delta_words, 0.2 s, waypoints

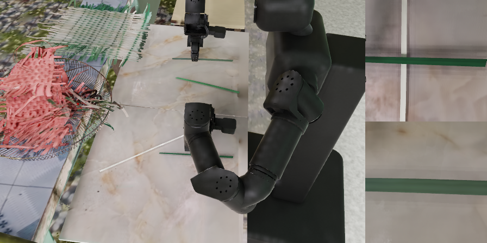R 56 1058 1260, 0 100 0, -5 0 -100, 12. L 48 1071 747, 0 100 0, -8 0 -100, 37. Camera 1110, 0 77 64, 100 0 0

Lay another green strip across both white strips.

R left 2 up 4 near 26 tipaway 0 close 12 L right 0 open 1
